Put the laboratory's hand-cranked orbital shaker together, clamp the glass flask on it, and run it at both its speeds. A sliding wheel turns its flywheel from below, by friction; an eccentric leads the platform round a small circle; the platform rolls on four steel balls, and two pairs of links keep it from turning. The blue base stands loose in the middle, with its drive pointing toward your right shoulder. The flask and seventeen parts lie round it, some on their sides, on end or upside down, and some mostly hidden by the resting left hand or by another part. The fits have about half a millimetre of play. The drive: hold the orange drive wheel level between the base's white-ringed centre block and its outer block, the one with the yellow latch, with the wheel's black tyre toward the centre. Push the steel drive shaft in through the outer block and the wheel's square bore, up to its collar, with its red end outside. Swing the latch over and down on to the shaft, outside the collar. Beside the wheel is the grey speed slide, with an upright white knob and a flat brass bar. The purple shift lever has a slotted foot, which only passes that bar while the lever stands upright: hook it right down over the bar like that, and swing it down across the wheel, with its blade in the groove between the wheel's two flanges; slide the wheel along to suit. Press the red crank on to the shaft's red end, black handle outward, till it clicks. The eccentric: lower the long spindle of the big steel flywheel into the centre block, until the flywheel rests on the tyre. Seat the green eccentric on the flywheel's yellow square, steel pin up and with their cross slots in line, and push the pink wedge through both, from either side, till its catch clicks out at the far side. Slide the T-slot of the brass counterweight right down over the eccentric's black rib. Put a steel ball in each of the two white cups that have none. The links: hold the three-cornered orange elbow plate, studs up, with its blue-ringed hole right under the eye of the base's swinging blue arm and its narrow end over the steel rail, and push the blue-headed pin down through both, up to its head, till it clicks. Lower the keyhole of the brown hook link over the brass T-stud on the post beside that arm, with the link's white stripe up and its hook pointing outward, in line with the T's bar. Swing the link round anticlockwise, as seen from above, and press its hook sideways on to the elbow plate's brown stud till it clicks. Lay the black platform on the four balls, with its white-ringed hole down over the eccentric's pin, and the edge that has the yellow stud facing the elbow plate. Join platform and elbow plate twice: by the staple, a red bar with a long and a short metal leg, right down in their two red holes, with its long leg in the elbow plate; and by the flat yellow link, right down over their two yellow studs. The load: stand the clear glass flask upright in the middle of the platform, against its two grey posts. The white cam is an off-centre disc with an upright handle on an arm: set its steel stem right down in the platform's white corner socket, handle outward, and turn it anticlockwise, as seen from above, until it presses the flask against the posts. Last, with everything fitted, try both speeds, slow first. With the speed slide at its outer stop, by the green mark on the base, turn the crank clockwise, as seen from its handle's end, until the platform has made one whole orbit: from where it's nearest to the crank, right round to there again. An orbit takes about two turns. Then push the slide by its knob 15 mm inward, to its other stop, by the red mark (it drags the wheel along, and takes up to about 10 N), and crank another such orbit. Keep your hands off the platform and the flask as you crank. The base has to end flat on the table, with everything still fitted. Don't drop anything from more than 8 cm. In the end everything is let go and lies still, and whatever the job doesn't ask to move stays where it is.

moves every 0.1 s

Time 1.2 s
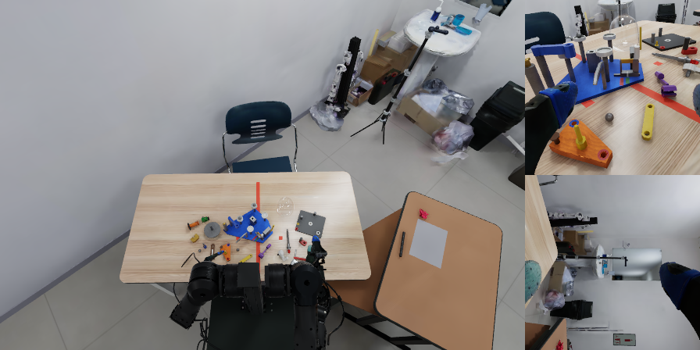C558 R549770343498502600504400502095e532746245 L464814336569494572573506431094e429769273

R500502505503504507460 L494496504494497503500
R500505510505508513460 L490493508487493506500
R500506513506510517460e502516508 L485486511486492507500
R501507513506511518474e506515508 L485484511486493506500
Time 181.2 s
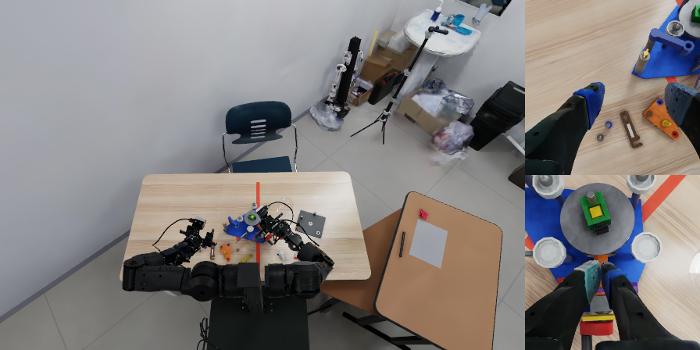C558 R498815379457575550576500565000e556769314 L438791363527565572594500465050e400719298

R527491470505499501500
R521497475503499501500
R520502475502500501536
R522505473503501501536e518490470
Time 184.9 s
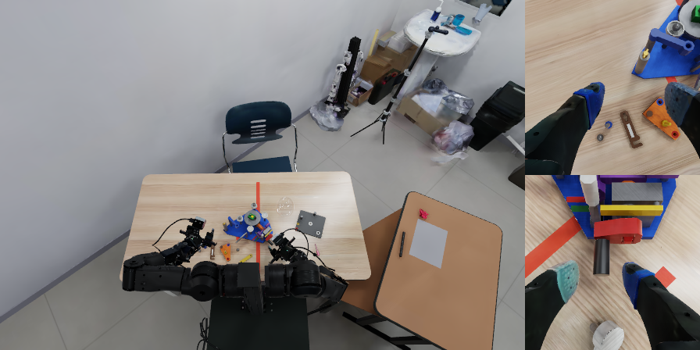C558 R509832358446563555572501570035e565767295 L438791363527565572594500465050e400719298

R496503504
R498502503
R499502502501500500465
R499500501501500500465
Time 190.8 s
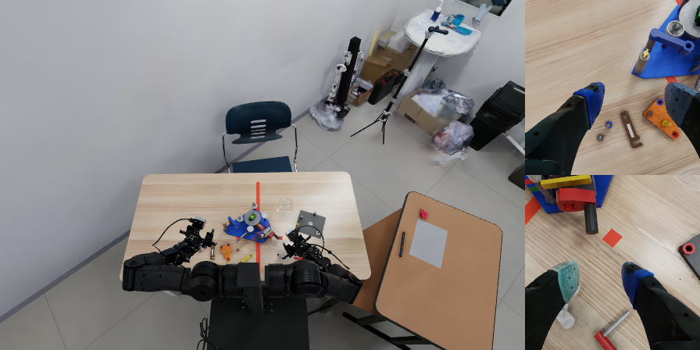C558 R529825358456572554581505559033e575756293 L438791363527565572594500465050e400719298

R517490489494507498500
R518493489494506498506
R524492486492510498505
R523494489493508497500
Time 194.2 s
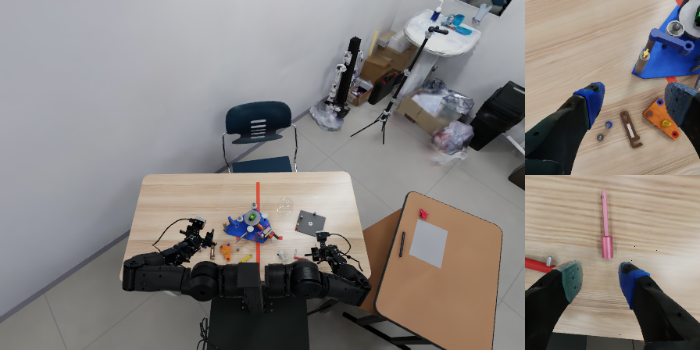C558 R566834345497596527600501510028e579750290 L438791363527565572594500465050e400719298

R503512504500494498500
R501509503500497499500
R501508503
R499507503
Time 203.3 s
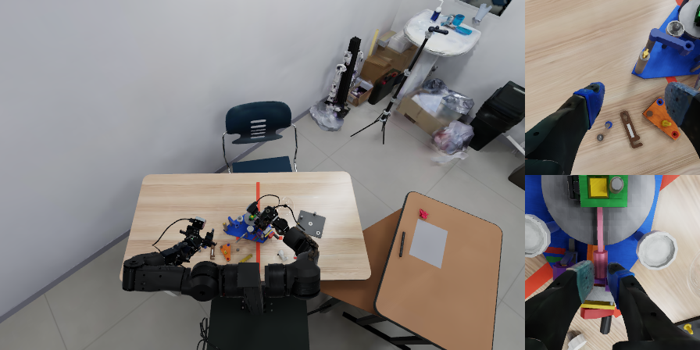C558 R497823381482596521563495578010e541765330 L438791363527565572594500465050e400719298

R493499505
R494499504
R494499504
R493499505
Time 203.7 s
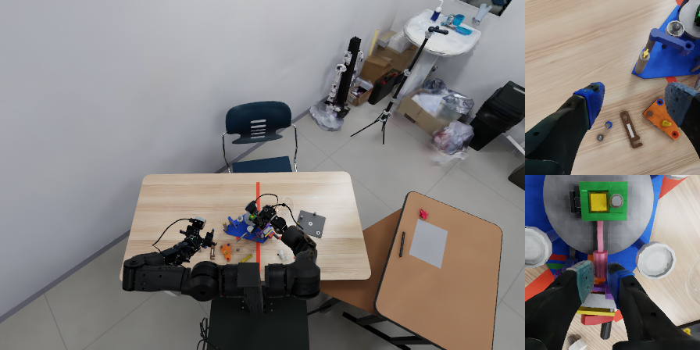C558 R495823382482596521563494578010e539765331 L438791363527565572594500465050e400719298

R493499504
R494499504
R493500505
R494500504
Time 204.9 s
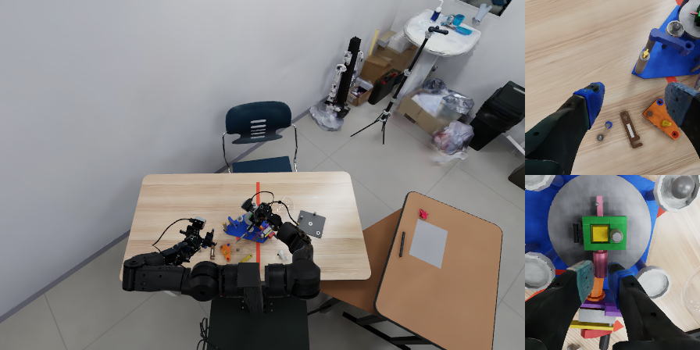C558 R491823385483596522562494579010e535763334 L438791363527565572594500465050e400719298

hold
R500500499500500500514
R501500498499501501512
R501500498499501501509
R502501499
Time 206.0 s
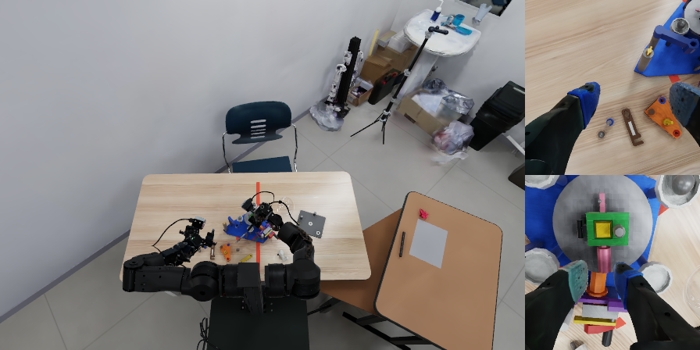C558 R491821384482596521562495578020e537763334 L437792363523567570595499470062e400721297

R512468492504503502500 L492512500490484497511
R517469490507506505500 L491511500490484496500
R515481490505505504500 L494505503495488495500e503529484
R517483490505505505500 L495500507498491497500
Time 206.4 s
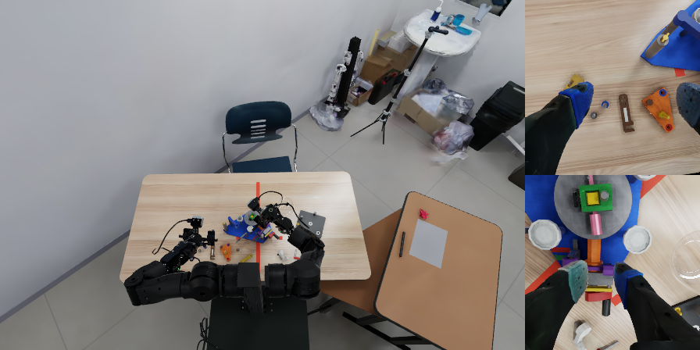C558 R497811381479593529568493573020e548763329 L434796363514575564599493488068e400733290

R523481490507506506500 L492503507496489498500
R527482491507507505500 L492502507496490498500
R526484489507507505500 L493503507496490497500e507527496
R527484488507507506500 L492506505494489498500e509529496
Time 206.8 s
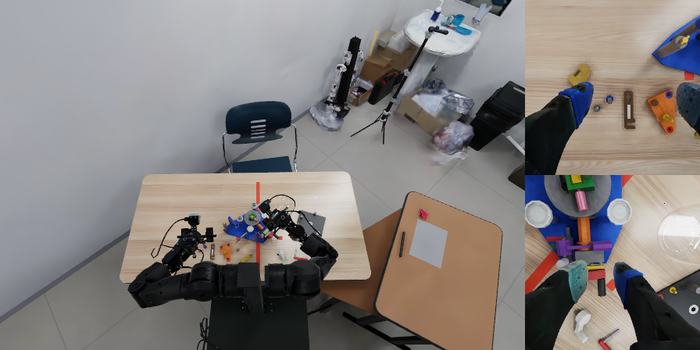C558 R508804377476589539576492565020e560763321 L431798364506581559600491502068e402740289

R529487488506506505500 L494507504494489496500
R529488488506506505500 L494506506496490497500
R530489487507507506500 L490509505494489498500
R530490487506507504500 L491509504494490498500e509521504
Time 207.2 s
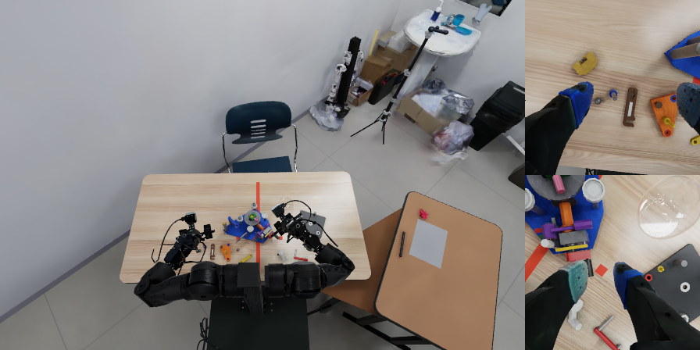C558 R520799372473583549582493557020e572758309 L427802364500586552598489517068e404748290

R530491487505507504500 L490508506495490498500e510522504
R531490487506507506500 L491510505494488497500
R532492487506507505500 L491509504494489497500
R531492486506508504500 L491510505494489497500
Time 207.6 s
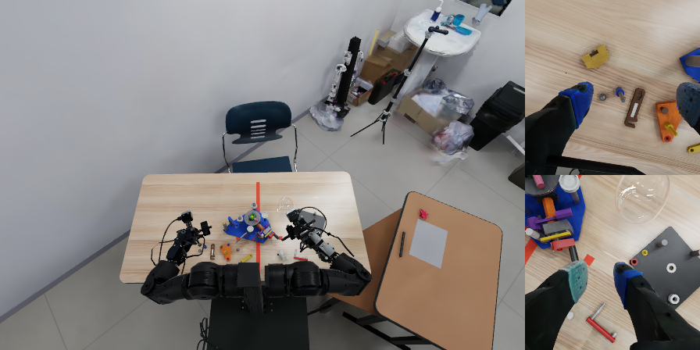C558 R532795368472575560588495547020e581746298 L423806366495590544594489533068e407754292

R532492486507509505500 L489512505493488498500
R527494488506507504500 L492511504494490498500e510515509
R526496487506508504500 L491512505494489498500e512517511
R525494487507510507500 L490516505492486496500
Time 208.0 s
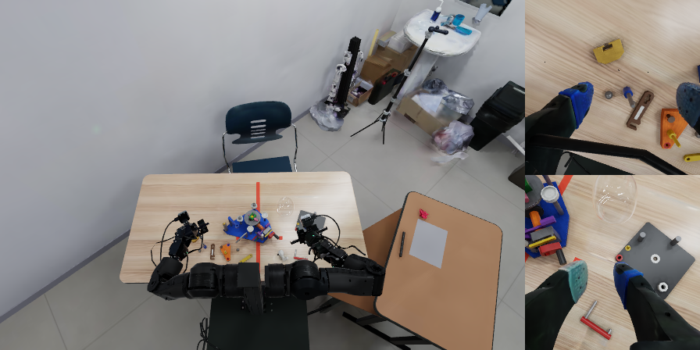C558 R543791364474565572594500534020e586726296 L418811366491594533587491549068e410759297

R518498490503505503500 L488519506491484497500
R507502494 L489519506491484497500
R500502499 L492519506491484497500
L493518506491486497500e521516522
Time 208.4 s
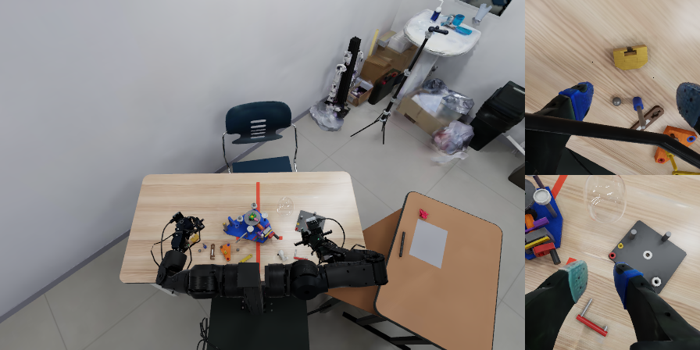C558 R546791363476563573595500531020e585717301 L412820367488598517574498567068e415763304

L500513506495490496500
L501510505498495498500
L500510504499497499500
Re501505494 L499512502498497499500
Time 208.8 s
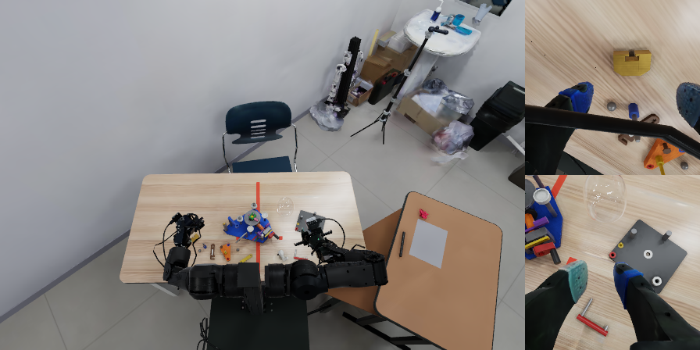C558 R546791362475564573595500531020e585717301 L412824368490599511568499573068e419766308

Re501505493 L499509502
R500498501 L500507503499498500500e511507505
R500498501 L500507502e512508505
L503508502499498498500
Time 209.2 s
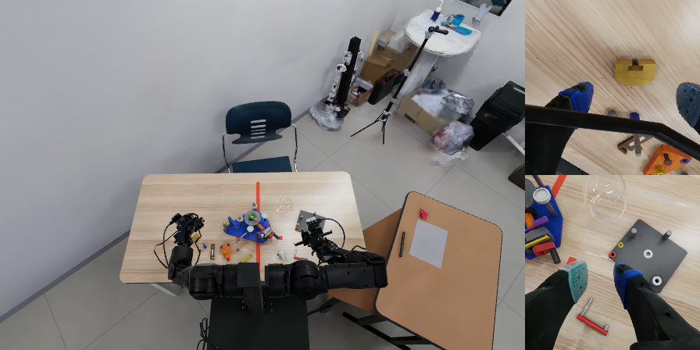C558 R546791362476564573595500531020e585718299 L411827368489599509566500575068e422768310

L502509501
L500505502
L501501502
L501499502
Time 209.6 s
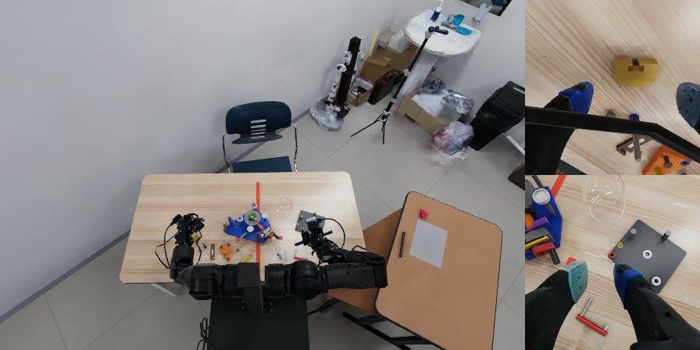C558 R546791363476563573595500531020e585718299 L411829368490599508566500575068e423768311

hold
hold
L501508503501499500489
L501513504501500500489
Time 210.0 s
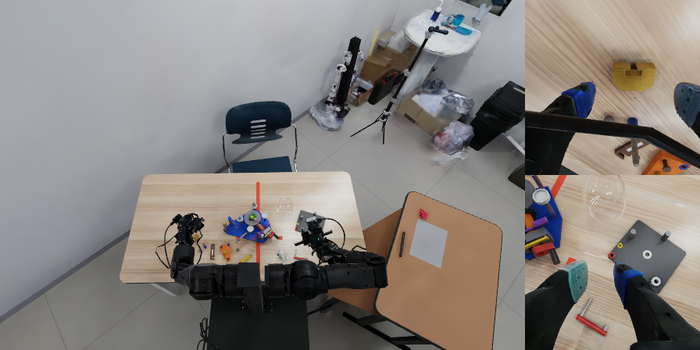C558 R546791363476563573595500531020e585718299 L411831369490599509566500575061e424768311

L503516502500500499493
L503510502
L502508501
L500507502
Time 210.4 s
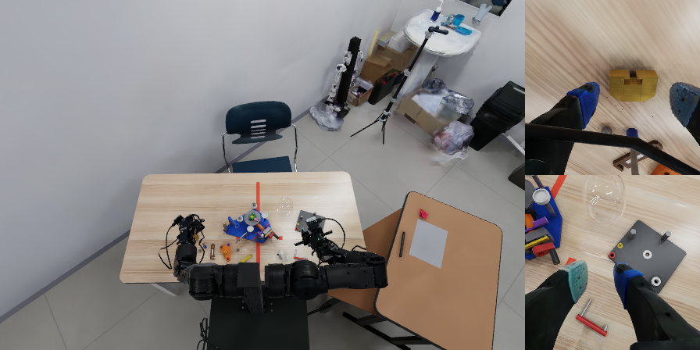C558 R546791363476563573595500531020e585718299 L411835369489599509566500575058e426769313

L500508501e510504504
L500507502e510504505
L503506501
L503506500
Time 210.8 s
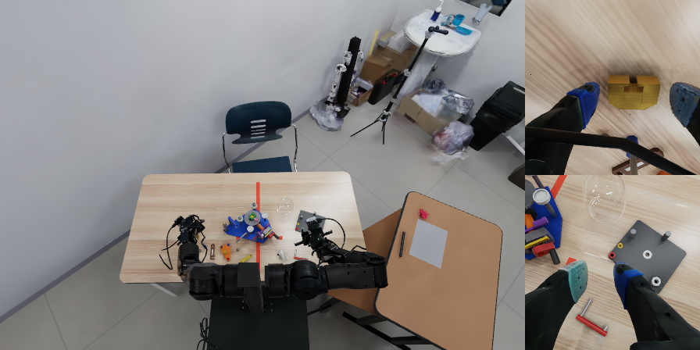C558 R546791363476563573595500531020e585718299 L411838369490599509566500576058e429770315

L500505501
L500503501500500500460
L500501501500500500460
L500500501500500500460
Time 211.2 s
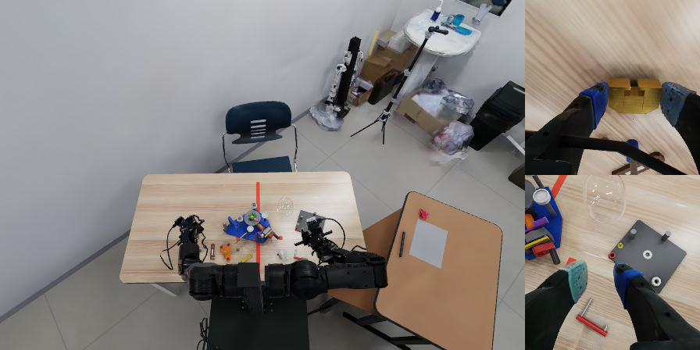C558 R546791363476563573595500531020e585718299 L411839369490599509565500576042e429770315

L500500501500500500460
L500500501500501500460
L501500501501501500460
hold
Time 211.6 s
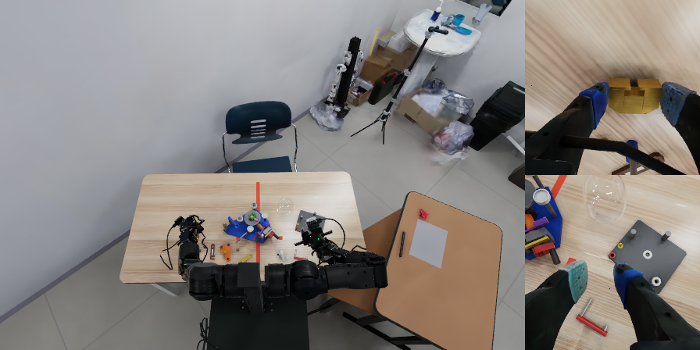C558 R546791363476563573595500531020e585718299 L411839370490599509566500575042e429770315

hold
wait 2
L499489494498501500490
L498477490497502501490
L504466497501509500490
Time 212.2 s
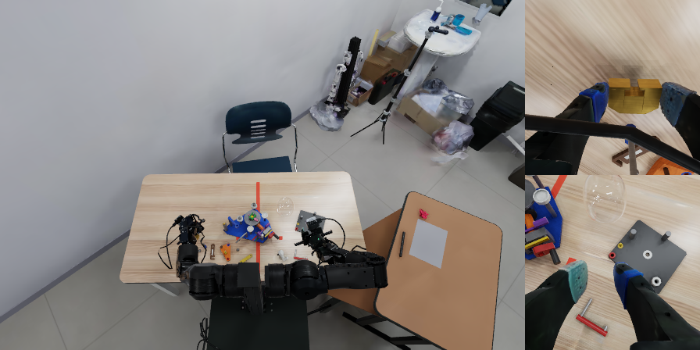C558 R546791363476563573595500531020e585718299 L412833369492599509568499574042e427770313

L512462504504516497490
L521462509505518496490
L522464510506518497490
L527469509505519497490
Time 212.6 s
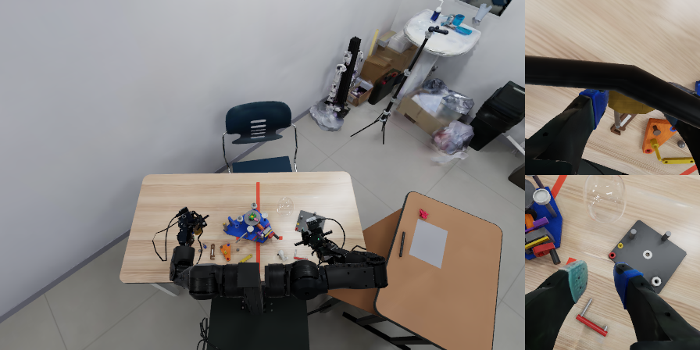C558 R546791363476563573595500531020e585718299 L421818373500599517583491555042e423768310

L529473507503518498490
L531477507502518498490
L532477510503518498490
L522483508503512499490
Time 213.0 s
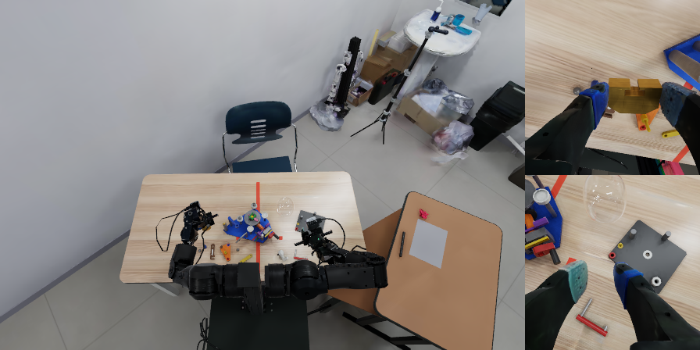C558 R546791363476563573595500531020e585718299 L432811374506598519593488534042e422767311

L524486508503512499490e494491509
L530487508502515499490e495490513
L522488507502512500490
L522487510503511501490
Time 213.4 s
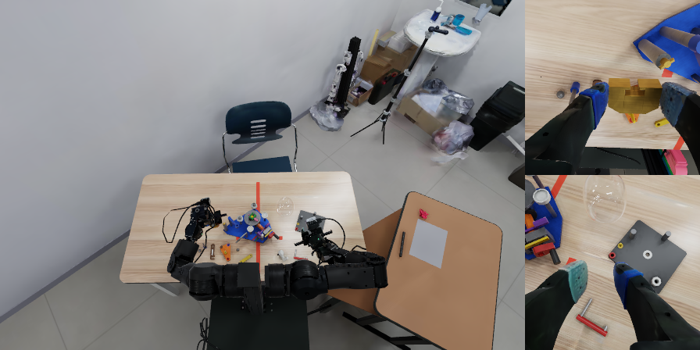C558 R546791363476563573595500531020e585718299 L442807376510598519597486518042e422765315

L530489510502515501490
L528491508502513500490e500491516
L529492508502512500490e500488517
L527493509502515502490
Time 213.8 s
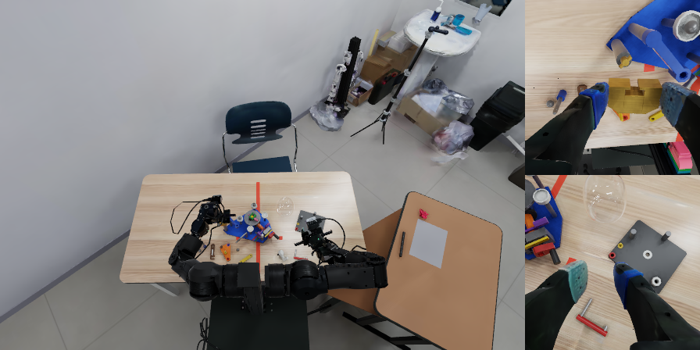C558 R546791363476563573595500531020e585718299 L453805378513598517599487498042e423763321

L521493510502511501490
L526495509502512501490
L531498509501516502490e511489522
L538500510501519503490e515487526
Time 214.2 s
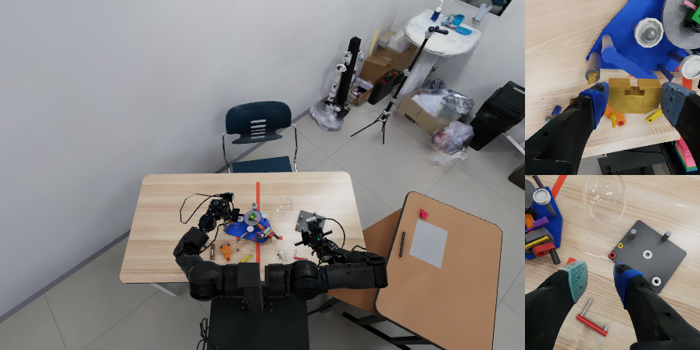C558 R546791363476563573595500531020e585718299 L464806380514598515597489479042e427761327

L536499512501519504490
L533501512502518504490
L532504510501518504490
L520503506501511502490e513490515
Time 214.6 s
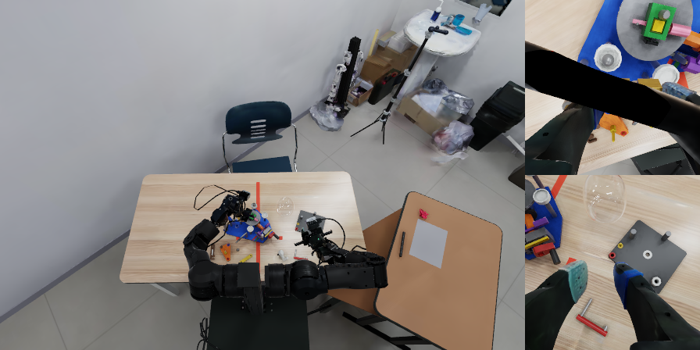C558 R546791363476563573595500531020e585718299 L476808383513598512590493456042e435758335

L516503505501510503490e511488514
L511504506501511505490
L512505507501511505490
L511506505500507502490
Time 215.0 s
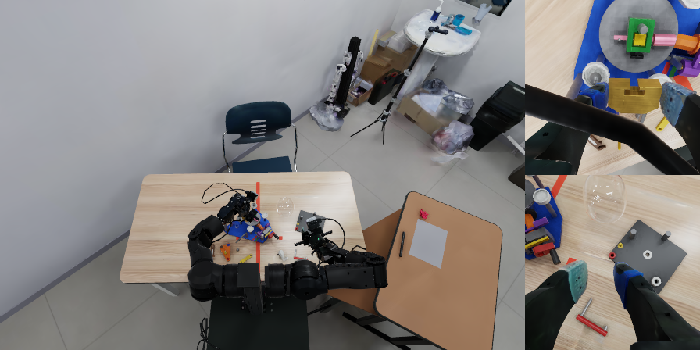C558 R546791363476563573595500531020e585718299 L481810384510599510583497444042e440756338

L506507504500504501490
L502507502
L502506502501502502490
L502507501e504497503
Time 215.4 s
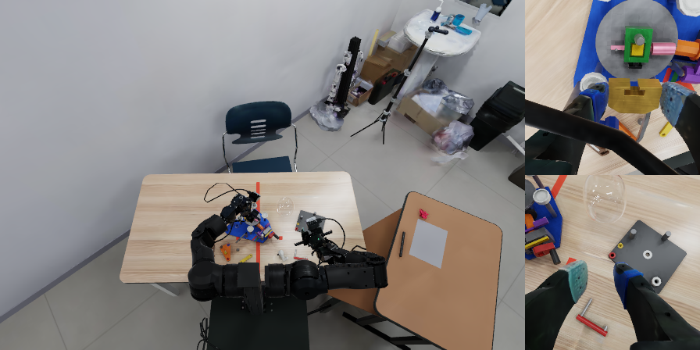C558 R546791363476563573595500531020e585718299 L482813385509599511581499442042e442756339

L502508500500502501490
L501505502
L501501503
L501499502
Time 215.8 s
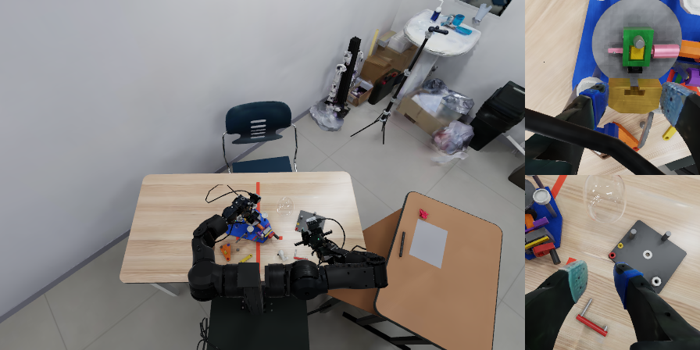C558 R546791363476563573595500531020e585718299 L482816385508599510580500441042e443756339

L501498502
L500498502
L500498502
hold
hold
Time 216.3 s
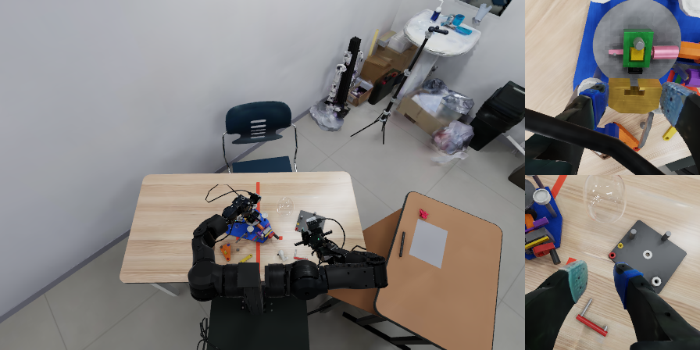C558 R546791363476563573595500531020e585718299 L482815385508599510580500440042e443756339

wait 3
L503502500
L505503501501500500490
L505505501
L503507499
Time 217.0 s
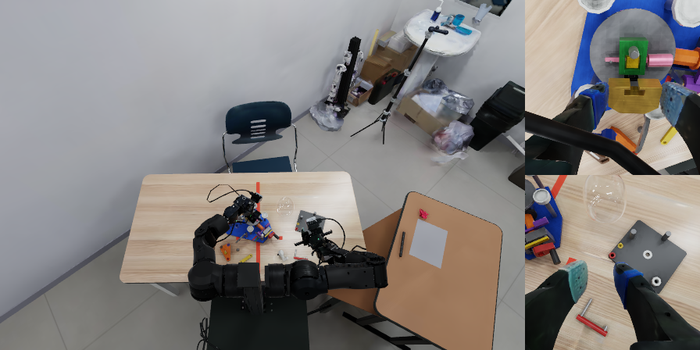C558 R546791363476563573595500531020e585718299 L484816386509599512581500441042e444756340

L500509498
L500506498
L500505497
L500503497
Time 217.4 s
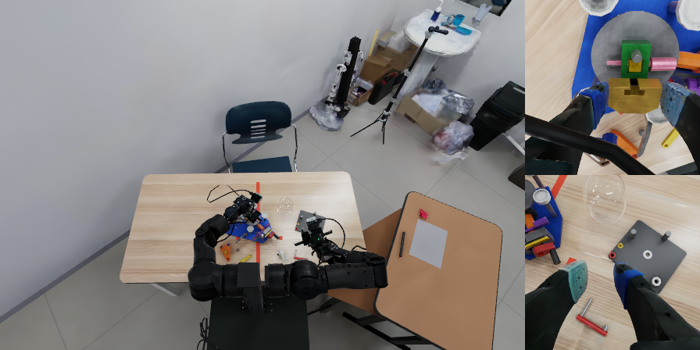C558 R546791363476563573595500531020e585718299 L484817387509599512581500441042e445756340

L500503497
L500503498
L499503498
L500502498
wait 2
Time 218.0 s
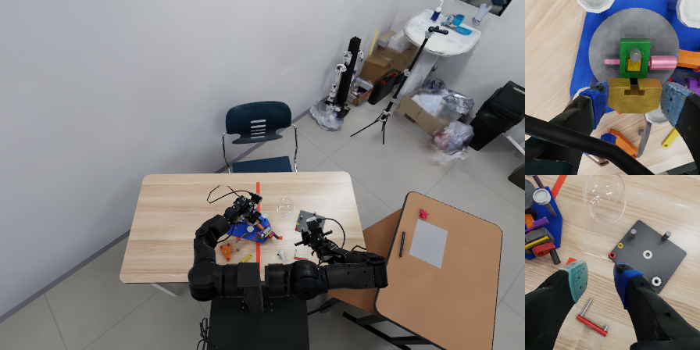C558 R546791363476563573595500531020e585718299 L484818386509599511581500441042e445756339

hold
hold
L498501499
L497501498
L498502498
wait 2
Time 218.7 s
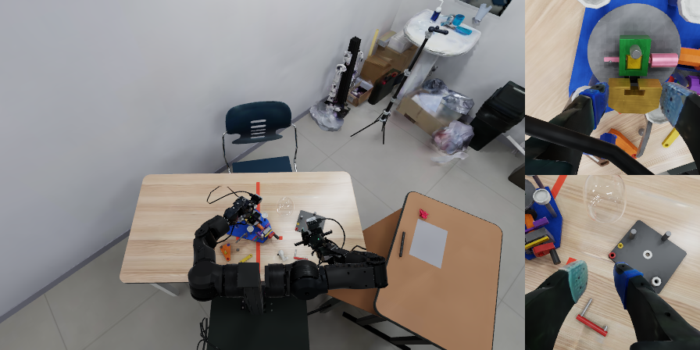C558 R546791363476563573595500531020e585718299 L483818385509599511580500441042e445757339

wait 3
L500501501
hold
hold
L500501500
L500503500
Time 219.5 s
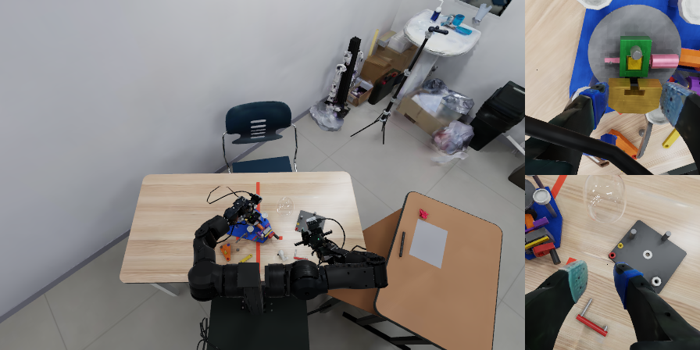C558 R546791363476563573595500531020e585718299 L483818386509599512581500441042e445757339

L500506500
L501508500
L500500500
L500500500
